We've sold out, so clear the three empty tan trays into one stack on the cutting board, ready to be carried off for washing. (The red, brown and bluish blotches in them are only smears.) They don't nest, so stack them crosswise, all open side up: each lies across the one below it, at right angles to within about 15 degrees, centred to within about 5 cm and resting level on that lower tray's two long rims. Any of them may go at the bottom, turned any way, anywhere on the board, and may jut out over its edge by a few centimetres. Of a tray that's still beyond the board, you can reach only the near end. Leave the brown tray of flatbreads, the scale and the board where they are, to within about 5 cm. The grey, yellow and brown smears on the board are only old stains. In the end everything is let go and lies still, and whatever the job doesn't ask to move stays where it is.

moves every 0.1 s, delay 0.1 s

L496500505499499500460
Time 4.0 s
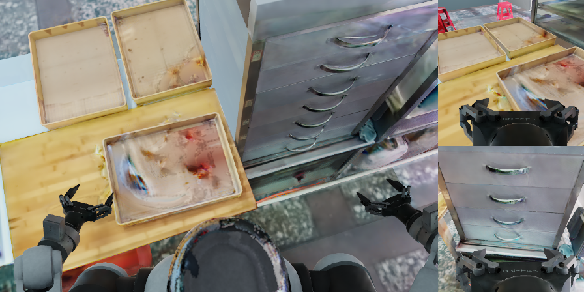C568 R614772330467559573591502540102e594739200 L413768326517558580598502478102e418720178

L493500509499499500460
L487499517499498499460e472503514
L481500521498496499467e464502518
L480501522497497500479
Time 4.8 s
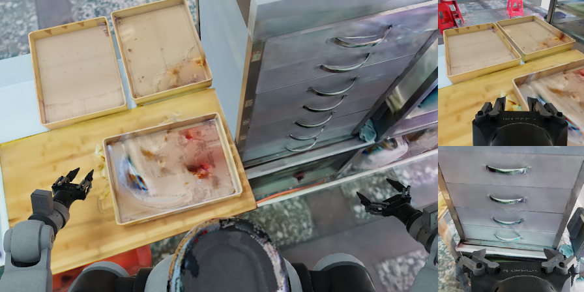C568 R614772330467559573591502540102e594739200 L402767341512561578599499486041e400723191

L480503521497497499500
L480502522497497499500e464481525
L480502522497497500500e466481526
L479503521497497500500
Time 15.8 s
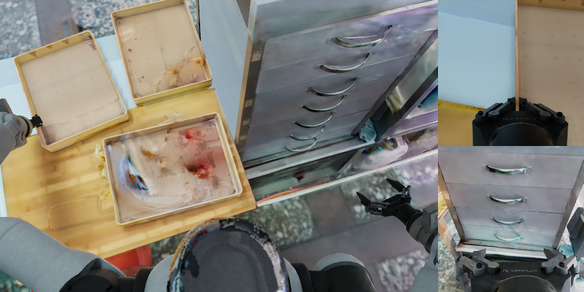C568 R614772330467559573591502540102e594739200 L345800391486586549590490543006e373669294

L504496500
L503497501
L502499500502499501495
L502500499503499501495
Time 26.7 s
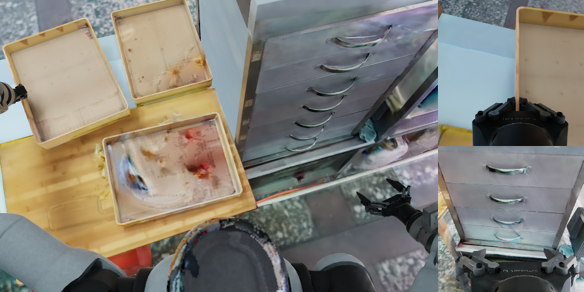C568 R614772330467559573591502540102e594739200 L342775404488588547589489544007e375661295

L527493483500503499494e496482482
L528497482500503499494e497484484
L527500481
L528502481499502500494
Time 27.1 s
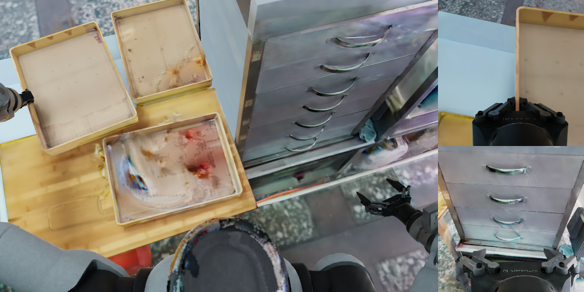C568 R614772330467559573591502540102e594739200 L351772397489587547590489543007e372655287

L528503481
L528502482499502500494
L527502482499503500494
L527502481
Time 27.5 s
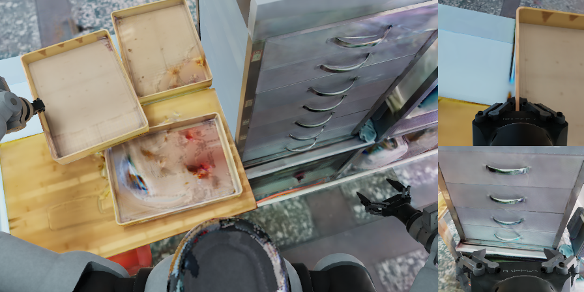C568 R614772330467559573591502540102e594739200 L361772390489588547591489541007e369654279

L526502481
L527502482500502499494e497497487
L528502482e498497487
L527502481499503500494
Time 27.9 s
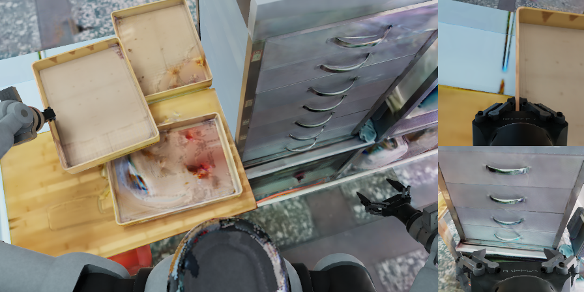C568 R614772330467559573591502540102e594739200 L370772383490588547591489540007e367653273

L527502481
L527501482
L526501482500502500494
L527502481
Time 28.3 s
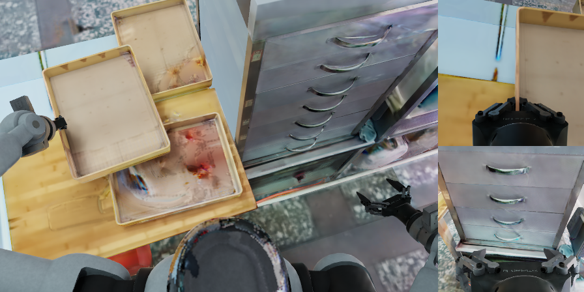C568 R614772330467559573591502540102e594739200 L379772376491588547592489538007e366654268

L527502480499503500494
L527501481e496507487
L526501482e496508487
L527502482500502500494
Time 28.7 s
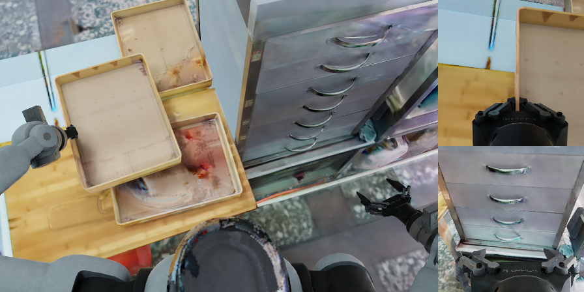C568 R614772330467559573591502540102e594739200 L388772369492588547592489537007e364655263

L528501481
L527502480500503500494
L527502480
L526502480
